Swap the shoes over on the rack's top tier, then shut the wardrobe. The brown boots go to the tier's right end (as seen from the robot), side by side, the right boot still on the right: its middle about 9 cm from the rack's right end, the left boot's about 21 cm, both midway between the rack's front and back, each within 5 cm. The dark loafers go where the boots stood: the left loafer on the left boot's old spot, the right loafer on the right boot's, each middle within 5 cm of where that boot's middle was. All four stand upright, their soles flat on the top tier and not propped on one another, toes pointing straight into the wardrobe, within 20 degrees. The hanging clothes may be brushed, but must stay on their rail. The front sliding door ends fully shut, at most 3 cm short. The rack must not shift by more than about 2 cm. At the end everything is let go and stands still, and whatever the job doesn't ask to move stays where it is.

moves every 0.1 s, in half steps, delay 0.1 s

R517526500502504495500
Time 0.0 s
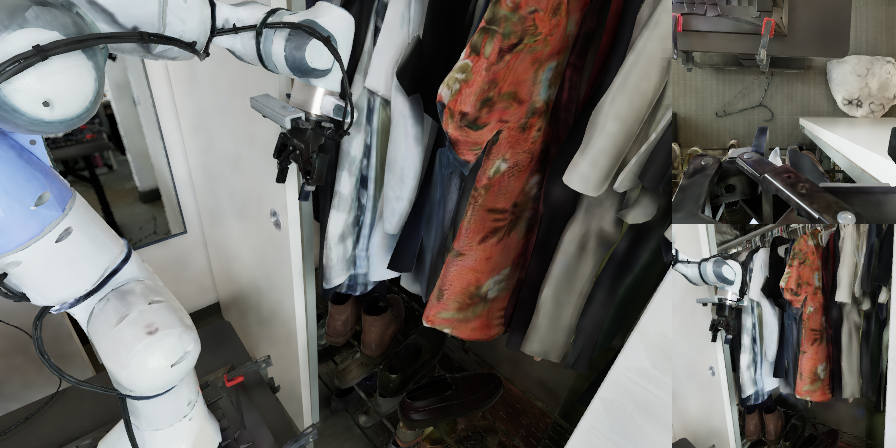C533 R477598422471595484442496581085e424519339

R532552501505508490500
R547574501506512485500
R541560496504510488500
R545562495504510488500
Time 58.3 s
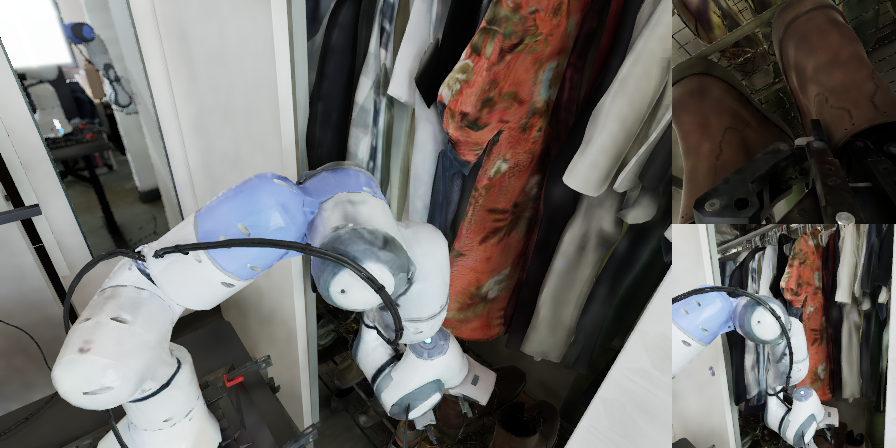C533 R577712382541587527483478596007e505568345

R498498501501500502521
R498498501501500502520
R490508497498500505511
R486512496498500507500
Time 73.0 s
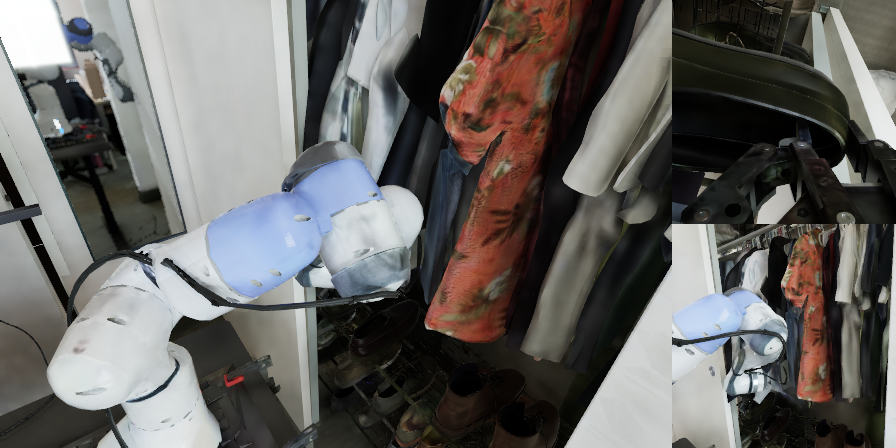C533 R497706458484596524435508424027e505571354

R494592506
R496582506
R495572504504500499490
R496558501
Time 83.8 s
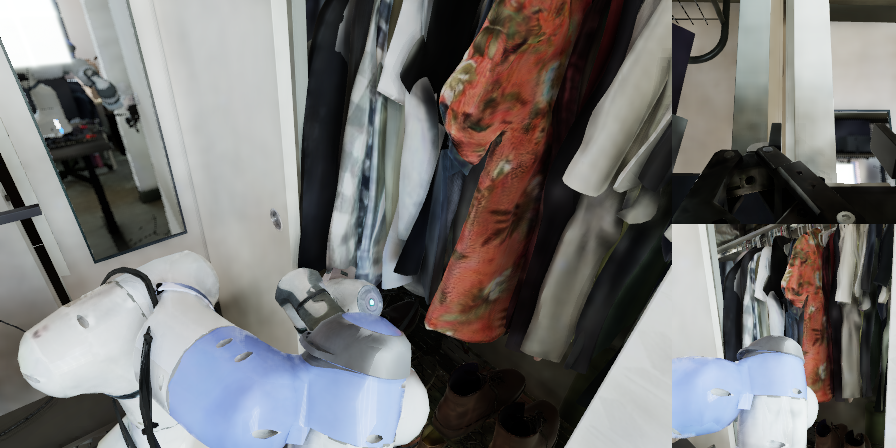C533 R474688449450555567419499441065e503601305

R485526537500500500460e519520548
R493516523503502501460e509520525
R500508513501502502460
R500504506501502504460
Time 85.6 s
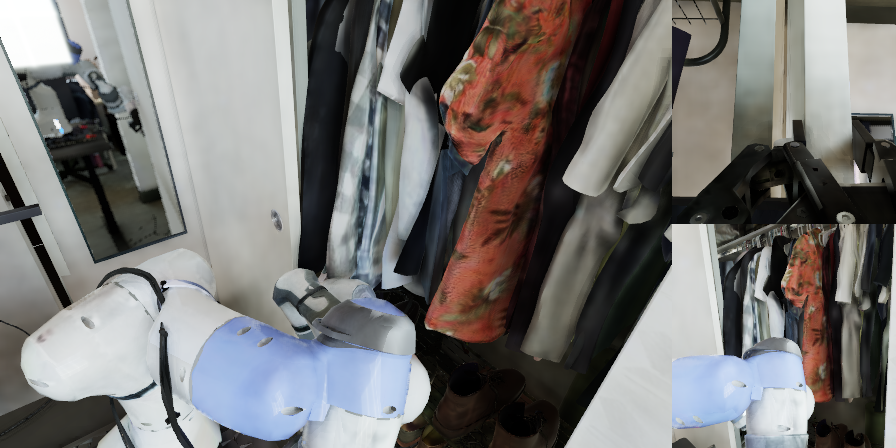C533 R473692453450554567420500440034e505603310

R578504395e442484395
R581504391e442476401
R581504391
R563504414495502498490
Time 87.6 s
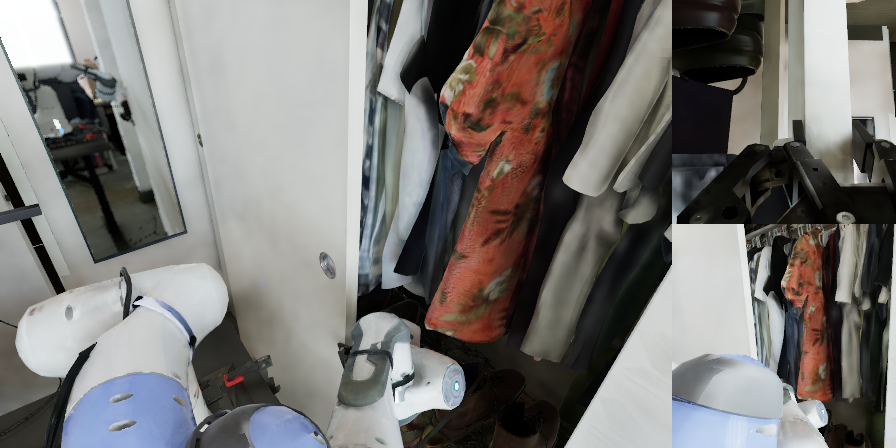C533 R507692405450552569419500441034e479598276

R568502411494500496490e487468492
R563502419494498496490
R550502436494498496528
R539502453494500496528
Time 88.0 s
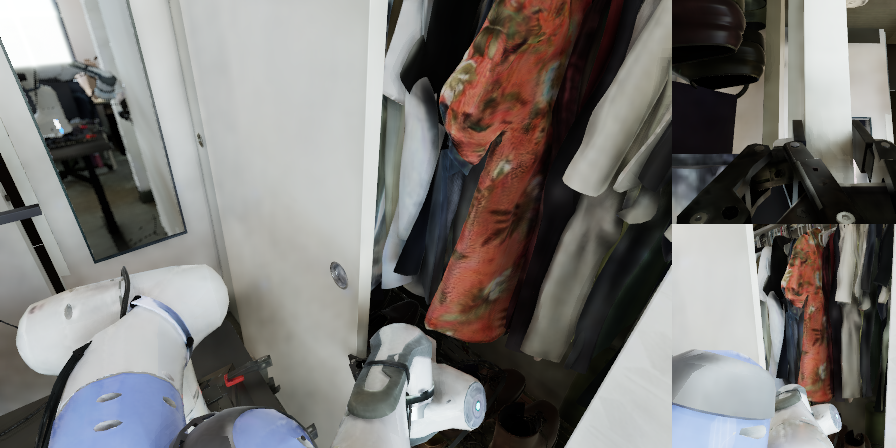C533 R513692397450552569419500441034e477597275

R529500467494500496528
R514498478495496498521
R500494487497494499512
R496492489497494499500
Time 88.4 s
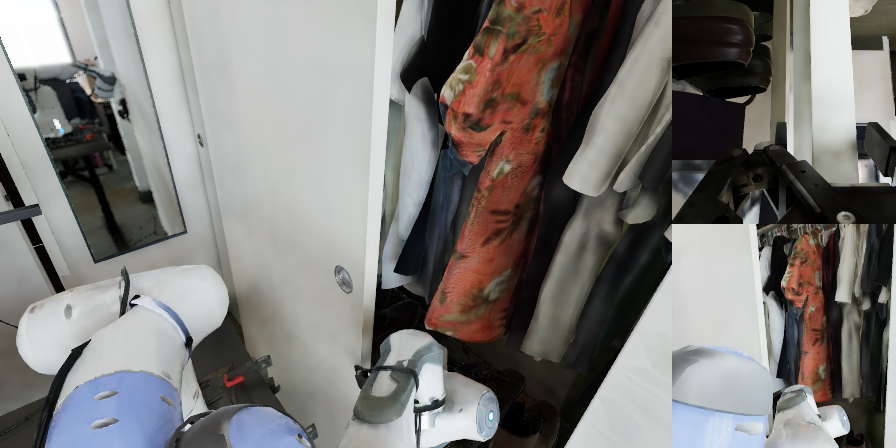C533 R518693393452554569418500443060e477596274

R495492491497494499500
R495494491
R496496495
R497498497
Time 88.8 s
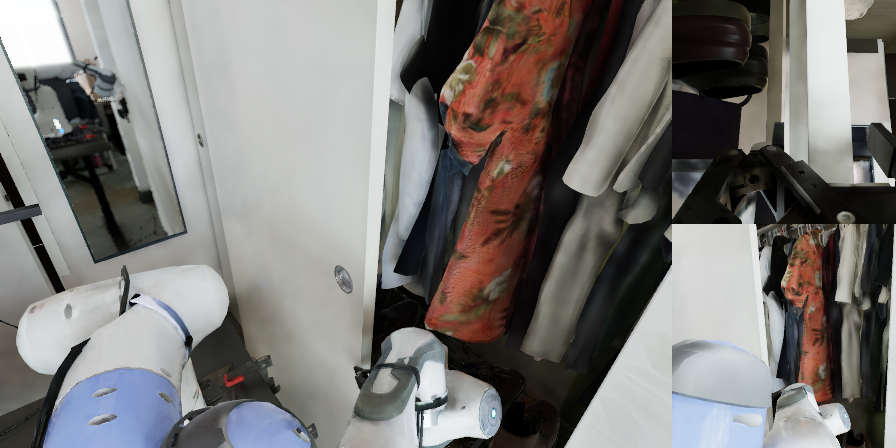C533 R518692392451555568419500441062e477595274

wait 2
R497500503
R513484483
R527468463
R529468462
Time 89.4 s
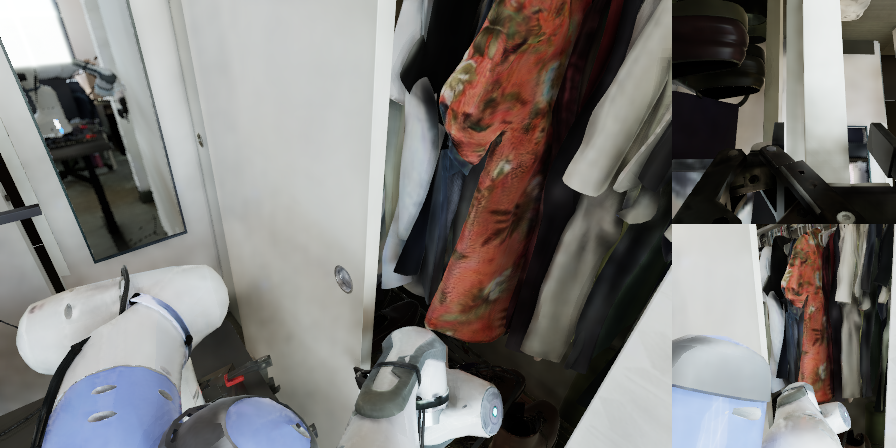C533 R518691391450555567420499440062e477593275

R523476469
R512488479
R505496490
R502498495
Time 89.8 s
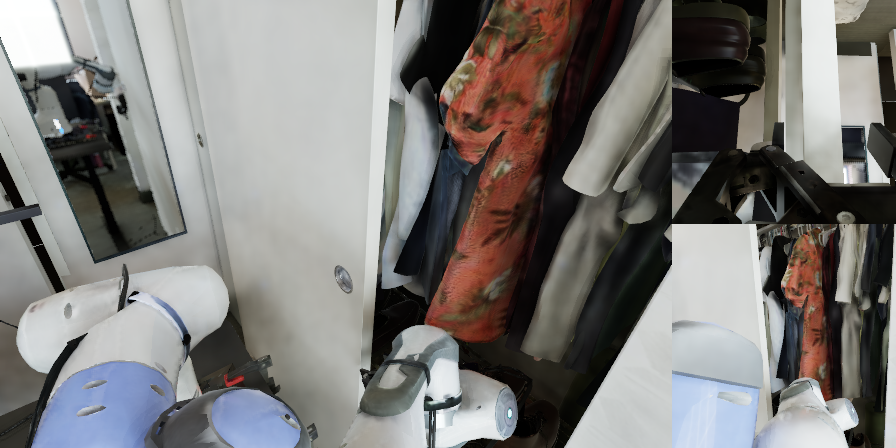C533 R521688388450556566420499440062e476591274

R502498495
R502498495
R503498497
hold
hold
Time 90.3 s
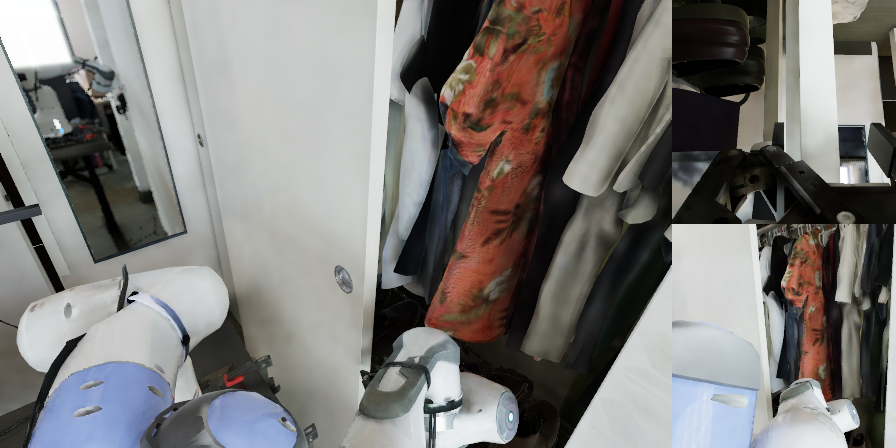C533 R521688386450556567420499440062e475591274

R502500506
R500500506
R500500506
R502500506
R501500504
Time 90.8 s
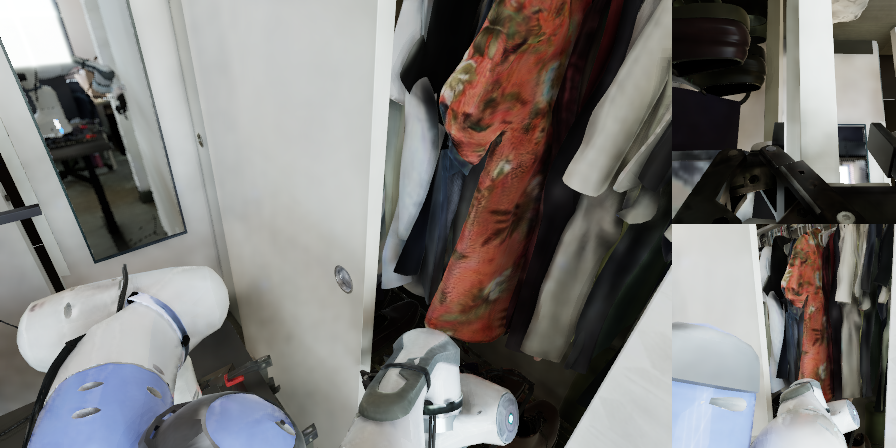C533 R521688387450555567420499441062e475591274

hold
hold
hold
hold
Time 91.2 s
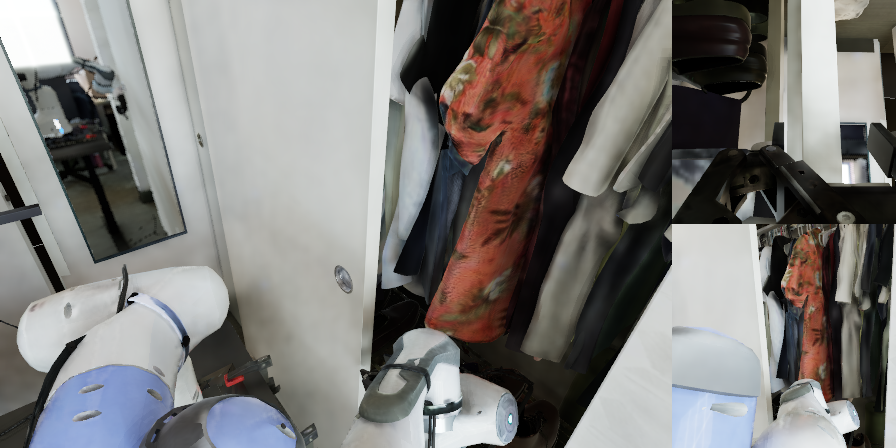C533 R521688387450555567419500441062e475592274

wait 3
R491524480487490500492
R481548462475480502492
R483548464475480500494
R482566453465476502492
R478576444458472502492
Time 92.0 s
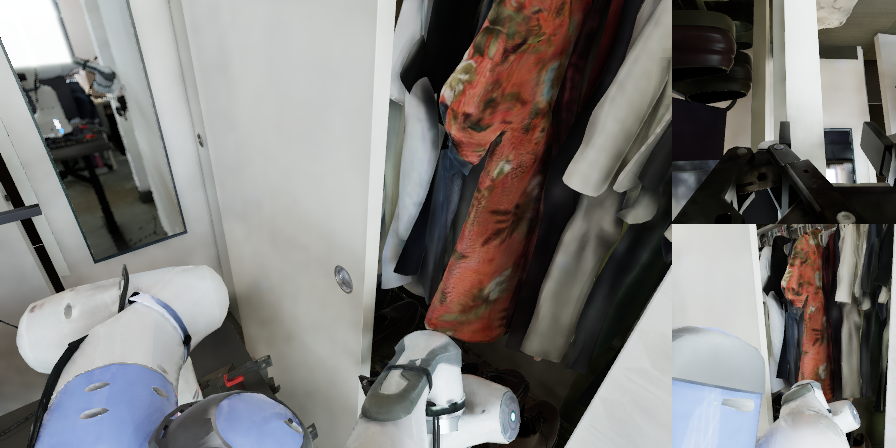C533 R519691384446557562424496436053e477592275

R482564449460476501493
R482566443458472500492
R481570434453470499492
R486558441460476499492
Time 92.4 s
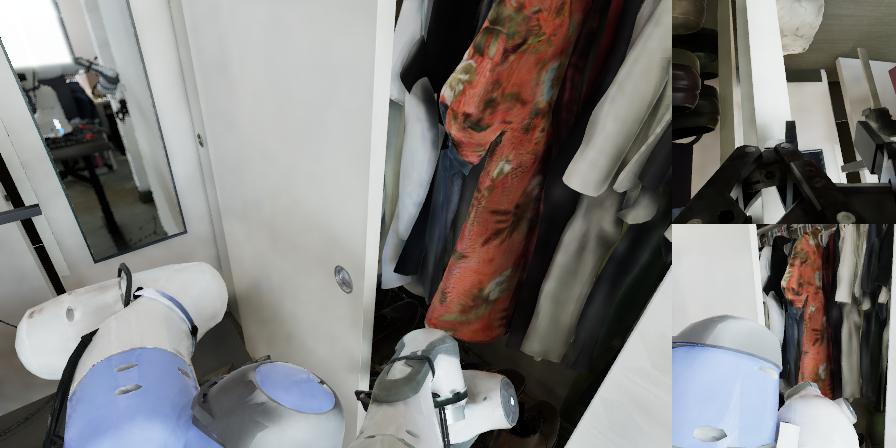C533 R516700379438564546432486428042e483590280

R485562438458474500490
R483566432455470499492
R488554441463476498493
R489548438462478494492
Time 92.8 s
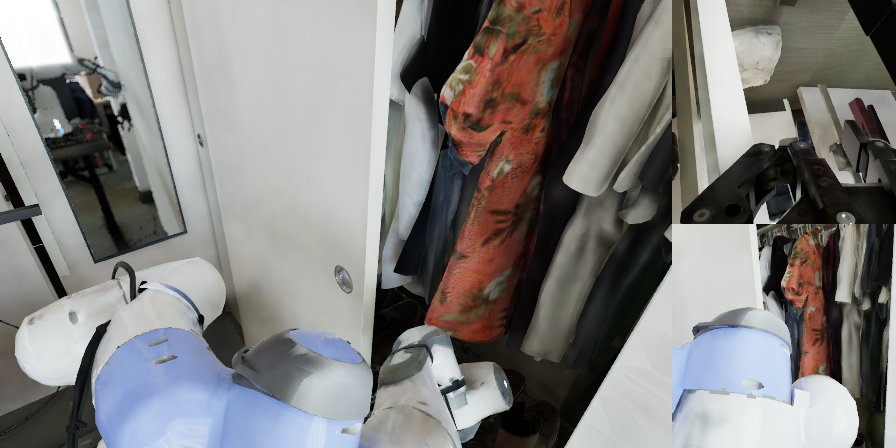C533 R512709372433569527442473423028e490588287

R491542431458478489492
R491526419457480479490e518422553
R489510415457482473500
R494482415461488461493
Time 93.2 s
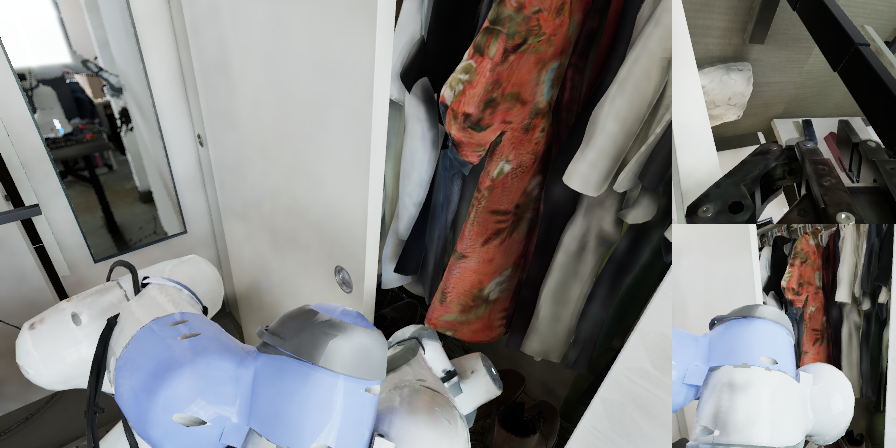C533 R510715365433574509449463422018e493584292

R496462415464494451500
R493446413466498446493
R488434411470500443500
R482428413471500442493
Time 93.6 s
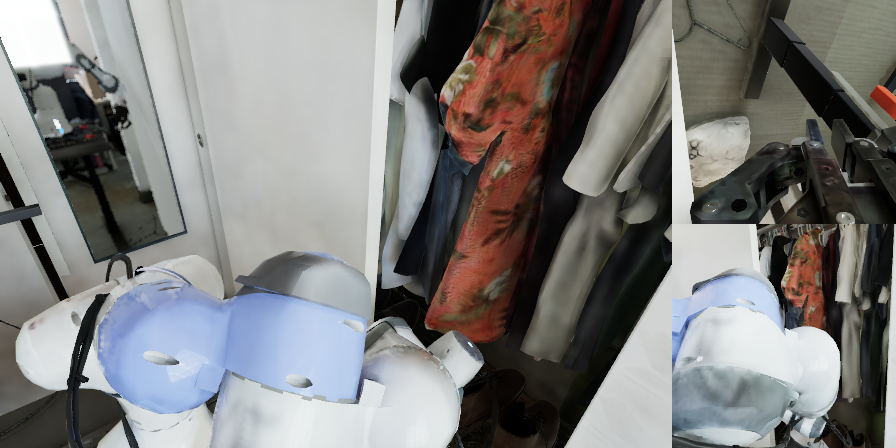C533 R512712355450586494444462426011e489570294

R481424415473500442500
R477424421473500442494
R477424428474500443500
R473422442471500447495
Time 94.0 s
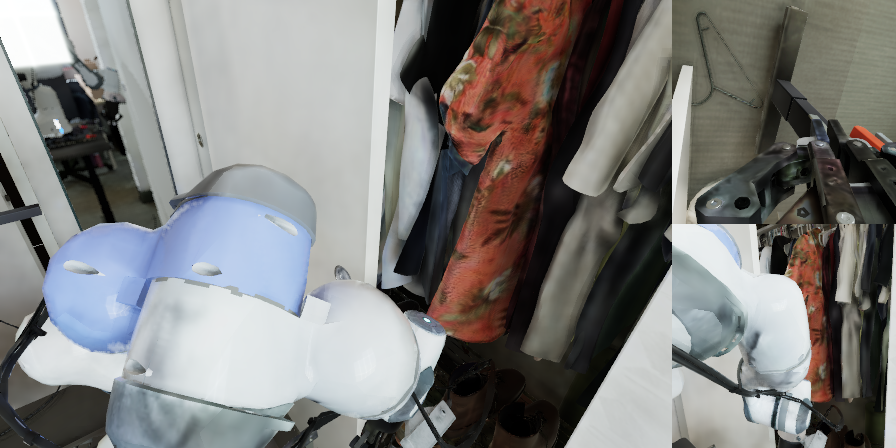C533 R513705343475595483435470430004e479551298

R471420453468500450500e417366639
R466420474463498454500e424378660
R462418488458496458500
R461418505453496461500
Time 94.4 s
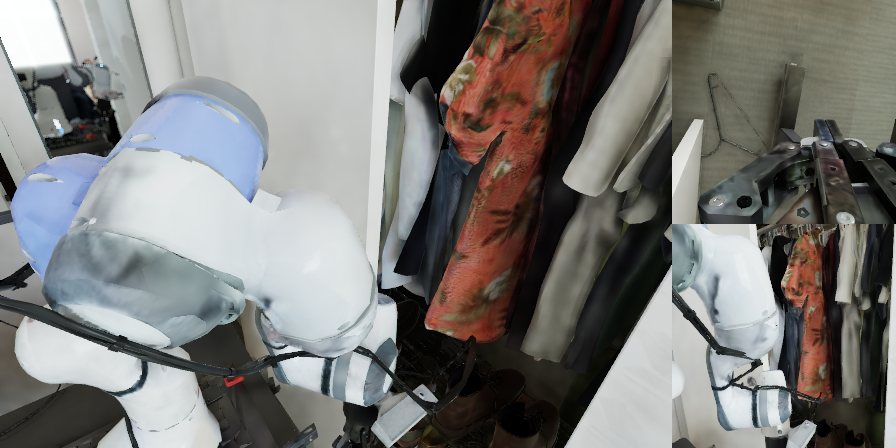C533 R510696337495595469429475434000e470536311

R462418513451494462500
R462418511446494461500
R460420512445496462500
R462422511445496464500
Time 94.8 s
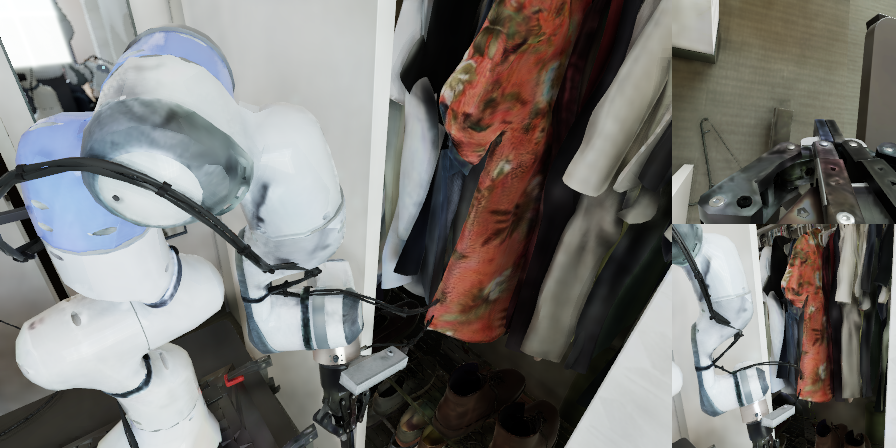C533 R505686341511585448428471438000e464527330

R462424513447496463500
R461430522454498465500
R458436532461498467500
R454448550473498471500
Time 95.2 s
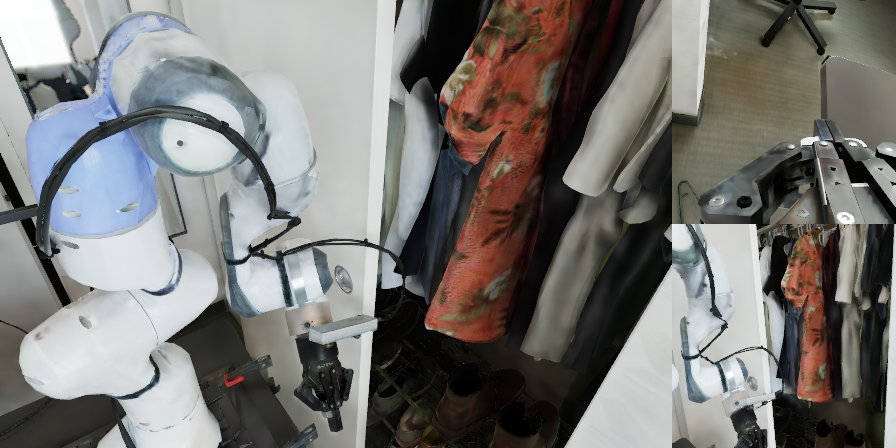C533 R500675343525564427425466444000e460525343

R451460568483498476500
R462474560492500482500
R462482566501500485500
R459488571506500487500
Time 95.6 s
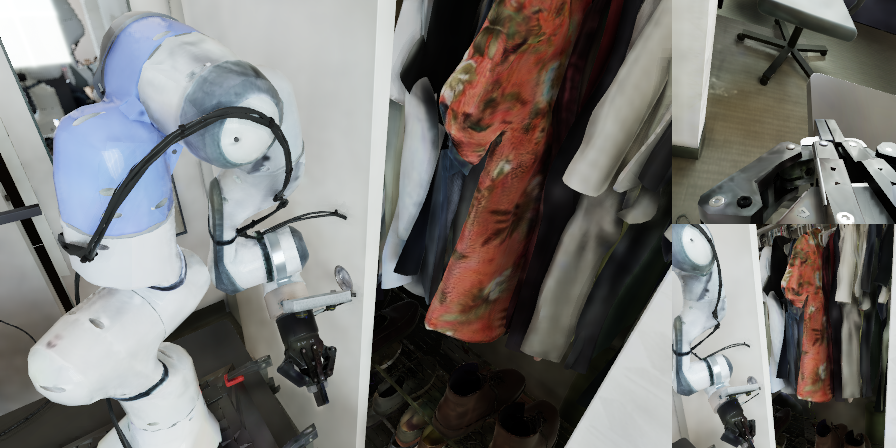C533 R494668352534552422423469445000e462526349

R456486581511500488500
R452484589512500487500e480496533
R453484590514498487500
R455482590514498487500
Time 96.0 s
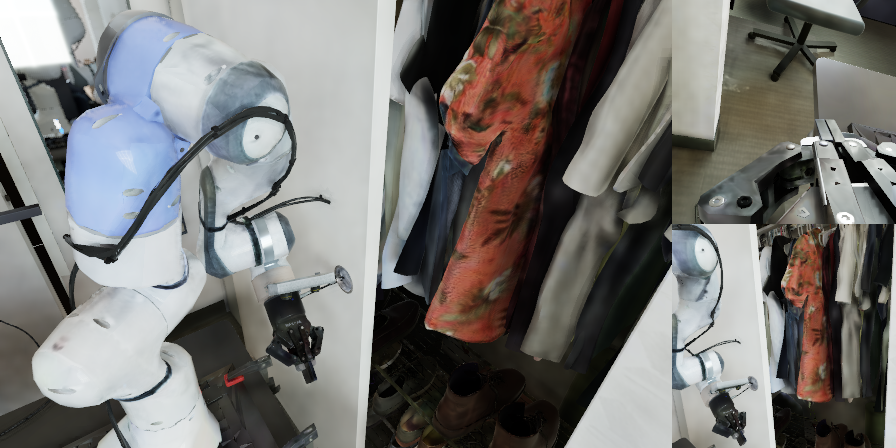C533 R487667363538554425423474442000e462526352

R466486567511498488500
R468486566511500488500
R465486571512500487500
R459484582515500488500
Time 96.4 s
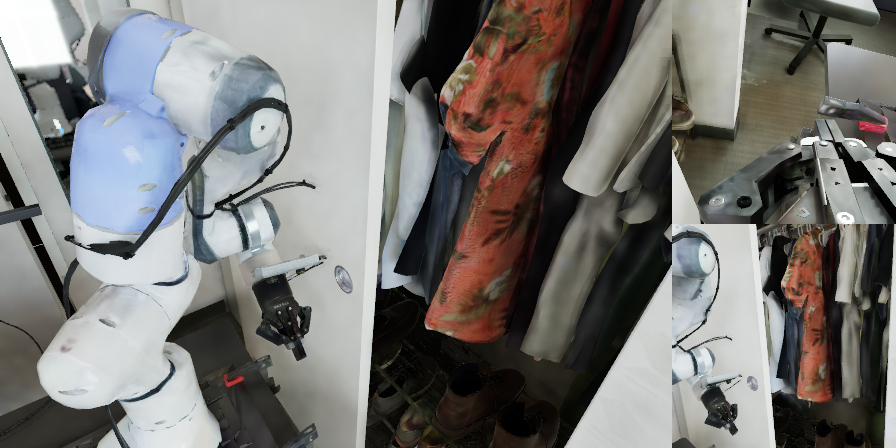C533 R482664374542556429423480439000e460526356

R464488567511500490500
R463488570511500490500
R460488573513500489500
R454488582516500490500e497508533
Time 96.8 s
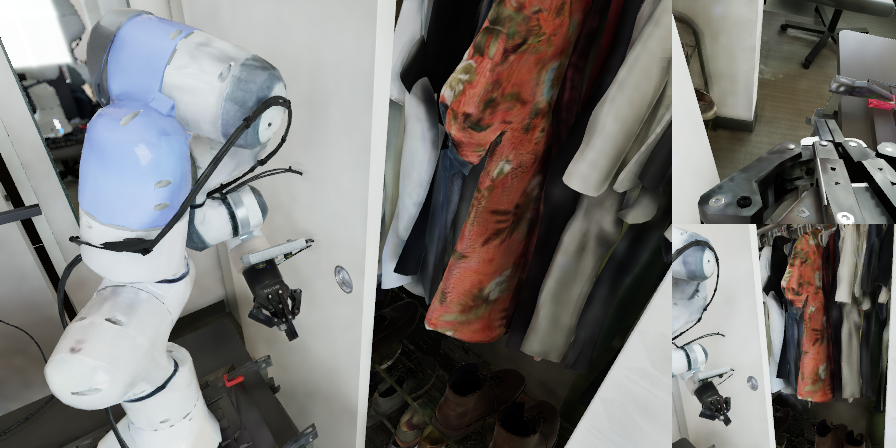C533 R477662385547558433425487436000e459527359

R463492566512502492500
R463490566512502492500
R463490570512502492500
R458490580514502491500
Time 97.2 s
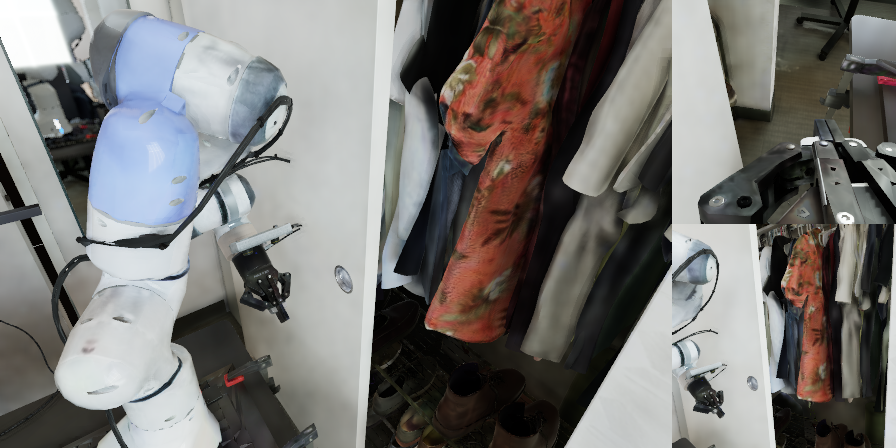C533 R472660396551560438426494433000e459528363

R465494565512504492500
R463494566512504492500
R463494570512504492500
R458492580514502491500
